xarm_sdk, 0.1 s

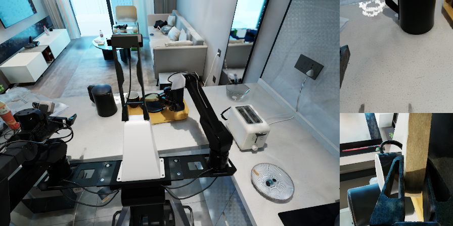R 487 -82 99, 80 49 -35, -30 -19 -94, 14. L 148 329 282, 97 -3 -24, -6 -99 -11, 101. Camera -445 -89 777, 75 -6 -65, -8 -100 1
right.set_servo_cartesian([487.3, -82.1, 98.9, -110.7, -0.4, -58.5])
right.set_gripper_position(116)
left.set_servo_cartesian([147.7, 329.5, 282.1, -154.9, -74.4, -27.5])
left.set_gripper_position(850)

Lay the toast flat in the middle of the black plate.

right.set_servo_cartesian([491.2, -75.5, 90.5, -110.5, -0.1, -58.5])
right.set_gripper_position(0)
left.set_servo_cartesian([147.7, 329.5, 281.8, -155.0, -74.3, -27.5])
